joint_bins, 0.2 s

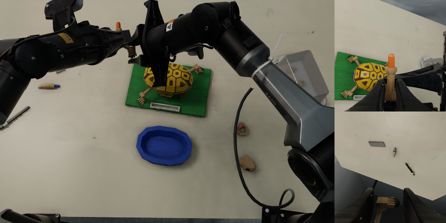R joints 35 108 -100 32 56 101, 348 68 255, 17 66 -73, -95 -9 -30, 33. L joints -19 81 -72 -28 43 -9, 353 98 293, 53 -51 -67, -9 -83 56, 12. Camera 7 -7 865, 33 1 -94, 0 -100 -1

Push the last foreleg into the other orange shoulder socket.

125 123 129 128 133 128 97 128 128 128 128 128 128 12
